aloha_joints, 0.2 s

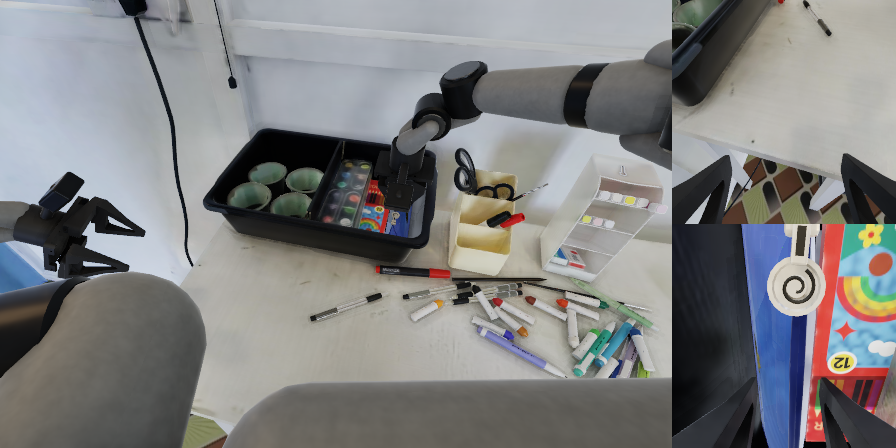R joints -72 20 -74 -61 -27 -39 -64, 554 -66 68, 4 -2 -100, 27 96 0, 38. L joints 9 92 1 -86 60 -32 -94, 406 391 106, 4 -86 -50, -100 -5 -1, 69. Torso joints 680. Base. Camera 63 61 512, 69 0 -72, -1 -100 -1
[0.162, 1.598, 0.012, -1.507, 1.045, -0.559, -1.633, 0.76, -1.256, 0.342, -1.287, -1.061, -0.469, -0.673, -1.123, 0.43, 0.680, 0.000, 0.000, 0.000]

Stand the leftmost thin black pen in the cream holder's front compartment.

[0.162, 1.598, 0.012, -1.507, 1.045, -0.559, -1.632, 0.77, -1.256, 0.342, -1.287, -1.062, -0.468, -0.672, -1.123, 0.43, 0.680, 0.000, 0.000, 0.000]
